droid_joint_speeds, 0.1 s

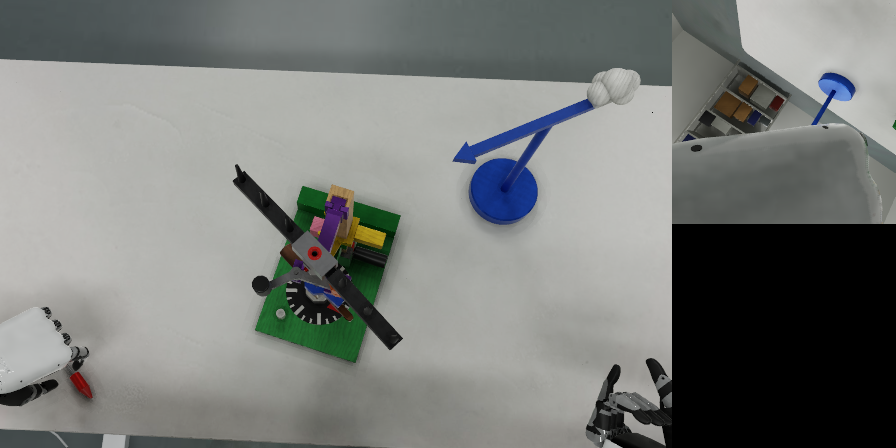R joints 12 -116 33 127 129 -14 -43, 285 -295 225, 88 -11 -45, -17 83 -53, 27, tips -42 130 184, -42 176 195, -48 131 147, -67 136 137, -87 143 129. L joints -76 77 44 -90 106 36 -26, 252 362 42, -18 -18 -97, 70 -71 0, 25, tips 18 111 196, 16 172 199, 28 130 154, 49 134 148, 71 139 144. Camera 195 9 956, 30 2 -96, 6 -100 0

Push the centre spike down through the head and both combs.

[0.00, 0.00, 0.00, 0.00, 0.00, 0.00, 0.00, 0.65, 0.000, 0.000, 0.000, 0.000, 0.000, 0.000, 0.000, 0.000, 0.000, 0.000, 0.000, 0.000, 0.000, 0.000, 0.000, 0.16, -0.18, 0.03, 0.12, -0.03, 0.17, 0.13, 0.68, 0.000, 0.000, 0.000, 0.000, 0.000, 0.000, 0.000, 0.000, 0.000, 0.000, 0.000, 0.000, 0.000, 0.000, 0.000]
